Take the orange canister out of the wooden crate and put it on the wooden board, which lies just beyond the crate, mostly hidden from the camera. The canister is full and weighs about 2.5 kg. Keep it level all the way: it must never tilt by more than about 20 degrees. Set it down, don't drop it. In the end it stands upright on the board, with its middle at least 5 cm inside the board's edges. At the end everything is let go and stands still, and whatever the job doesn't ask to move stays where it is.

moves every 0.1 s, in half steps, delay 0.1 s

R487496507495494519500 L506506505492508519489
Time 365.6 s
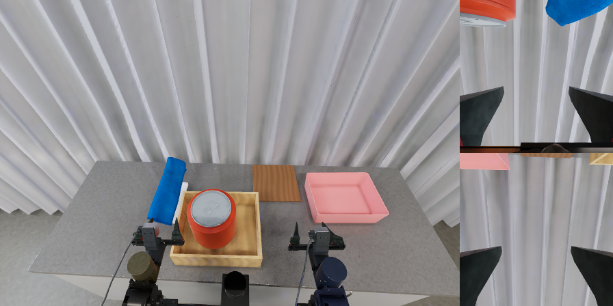C546 R564680336504510599400502503086 L438678339504508600400505504086

R470494515491490536500 L513512513485516537489
R453482523488486557495 L521514519480528556478
R446470531489486568495 L524514524480534566483
R436476541481486577494 L527520530482544570472
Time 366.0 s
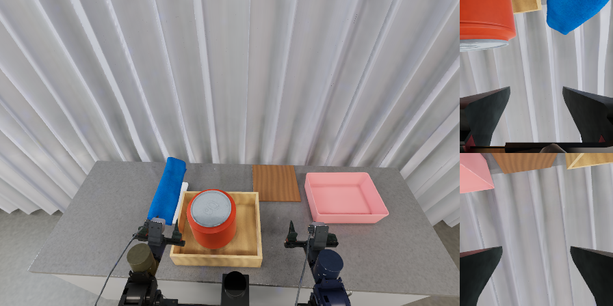C546 R558682339493521598402479498083 L440682342511522597403483515065

R427482546476488584500 L526526534482552570480
R419492553468490587494 L524532540487560567469
R412500558461492589500 L524536543491566565478
R407516558455496587495 L519544544498570557475
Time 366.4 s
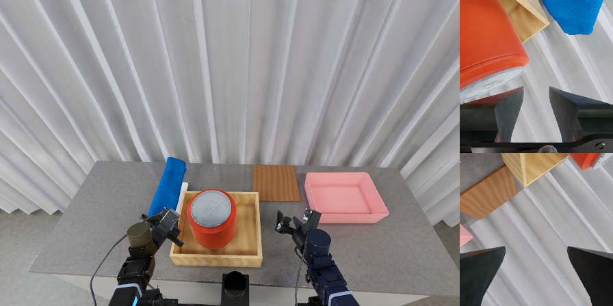C546 R544685347473534590424435502076 L443689348527543586427451547028

R402528557452500585500 L516546544504572549485
R402542552449504579500 L511550540510572539493
R401550546445506574500 L508552538515570530500
R407558535446508564500 L503554531519564521500
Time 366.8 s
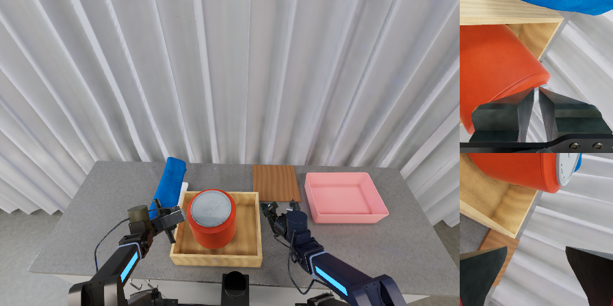C546 R526695356453545576464412530073 L444699357547554570468437570006

R412564529448508558500 L501552527523558516500
R425564519454508548500 L501546518524548509500
R436558512457508540500 L501542514522540505500
R463530511476506524500 L503524505514526501500
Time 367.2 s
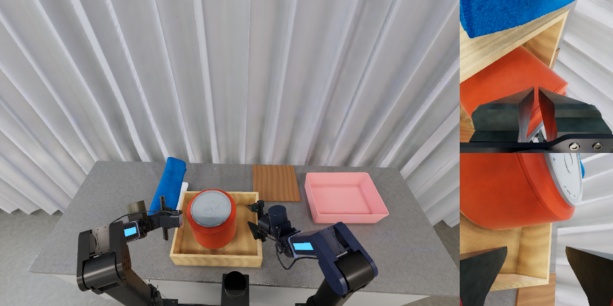C546 R509712359439552560496423563073 L442710363563551558499426567005

R485506509491504511500 L506508499506514499500
R497494510 L508498496503506497500
R498496509 L508502493
R497496507 L508504491497502495500
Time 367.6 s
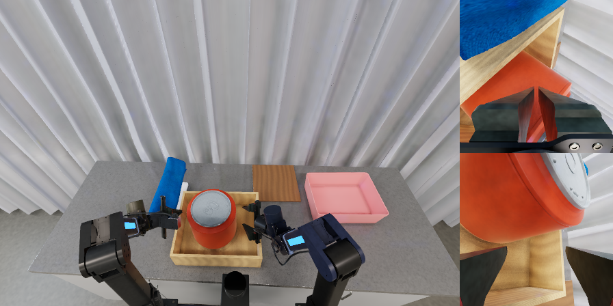C546 R508713359437552558500426567073 L442711364565550557504423563005

R497496507 L508504493497502495500
R499498504 L505504494
L504502495
L503502497
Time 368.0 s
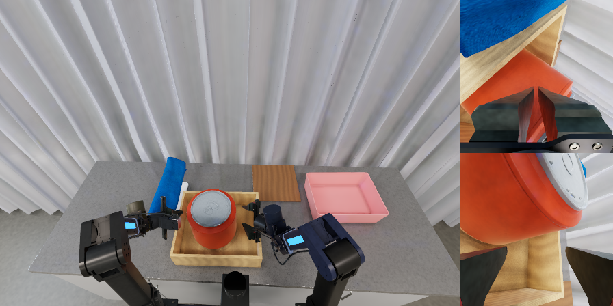C546 R507712360437551558501425566073 L442711363566549557503423563005

hold
hold
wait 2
R492506501 L508508499
R483514502 L516514500
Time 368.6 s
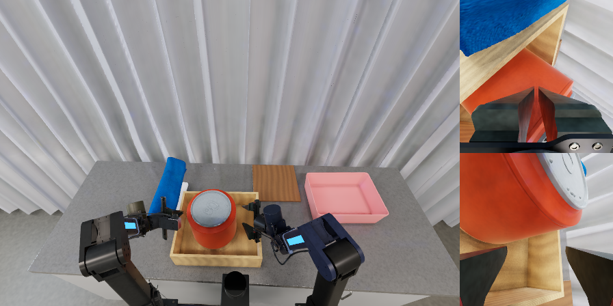C546 R507713360437551559501425566073 L443712363567549556502424565005

R479516501 L519516502
R482516501 L515516504
R483508502 L512510504
R483504502 L512506504
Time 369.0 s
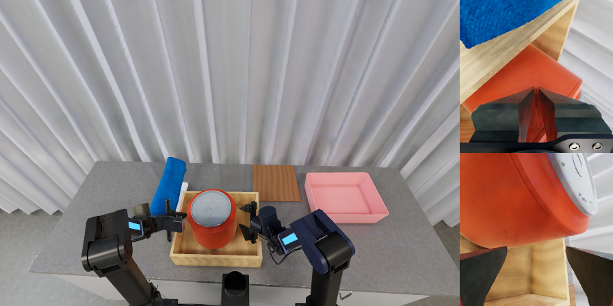C546 R503716360437552558501425567073 L447714362568549555502424565005

R480496499500498503500 L514500501502500501500
R478494495501494506500 L522496495500506497500
R485494496502496504500 L522496495500506497500
R487494494500494503500 L521496494501508496500
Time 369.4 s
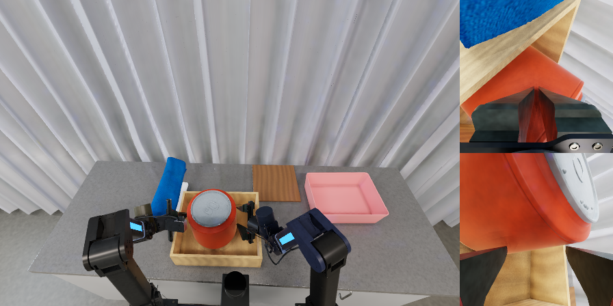C546 R501716361437551559502425566073 L447715363566550557502424565005

R488494493500494503500 L521496494501508496500
R488496493500494503500 L521496494499508494500
R488496493500494503500 L521496494501508496500
R488494493500494503500 L521496494501508496500
R488494493500494503500 L521496494501508496500
R488496493500494503500 L521496494499508494500
R488496493500494503500 L521496494499508494500
R489496494500494503500 L521496494499508494500
R489496494500494503500 L519494495501508496500
R489496494500494503500 L521494494501508496500
R489496494500494503500 L519494495501508496500
R489496494500494503500 L519494495501508496500
R489496494500494503500 L519494495502508494500
R491496492500494503500 L519494495502508494500
R491496492500494503500 L519494495501508496500
R491496492500494503500 L521496494499508494500
R491496495500494503500 L521496494501508496500
R491496492500494503500 L519494495501508496500
R463480483502482510500 L539488480500518484500
R434464470505470517500 L560480467499526476500
R410440458510458526500 L582464456500538464500
R386414447515444535500 L603450442501548454500
R382392451523444539500 L604436445508550452500
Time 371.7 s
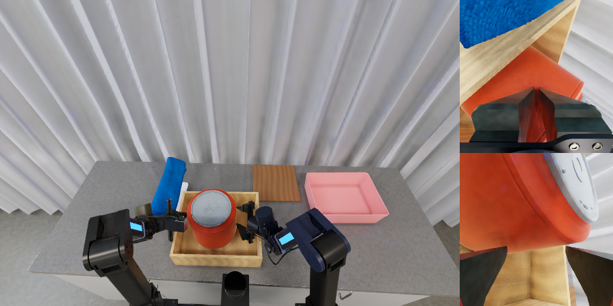C546 R501716361437551559502425566072 L447715363566550556502424565005

R380370457530442542500 L606422449515552450500
R375352461538442546500 L607412450519556448500
R372334464543440548500 L610400453523558446500
R374328462545440549500 L611396451523560446500
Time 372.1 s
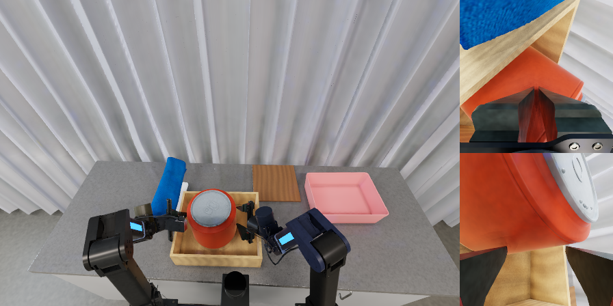C546 R501715361437551559503425567072 L447715363565550557502423564006

R377324462545440549500 L615392447521562445500
R384316463543440548500 L622380444521564442500
R392308464542442547500 L629366442522566441500
R401294466543442545500 L636346443522568441500
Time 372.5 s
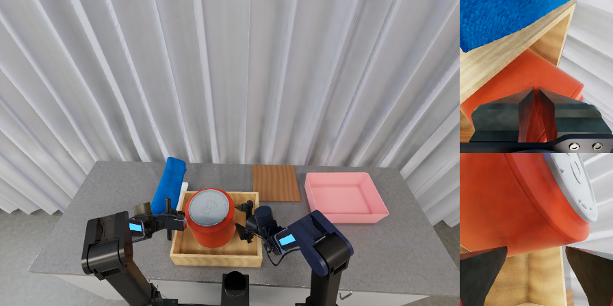C546 R500711360436550558502425566072 L446712364562552559503424564005

R408286467543442545500 L643334444524570442500
R422282466542442544500 L656324441524572442500
R432282466540444543500 L666320438524574442500
R441288465537444540500 L671318435522576444500
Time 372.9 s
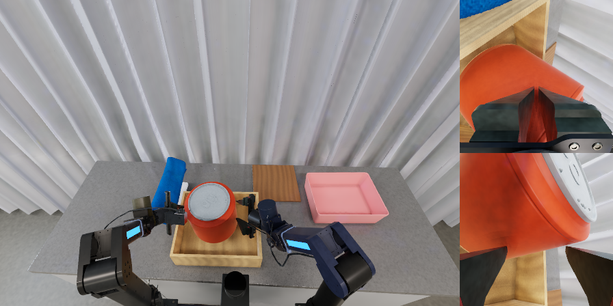C546 R503699361435548559502424565072 L449700365561551560503422563005

R445292463537442537500 L675316433523578446500
R446296462537442537500 L676314432523580446500
R447300460537442537500 L677312430524580448500
R447304460535440536500 L679312431526580449500
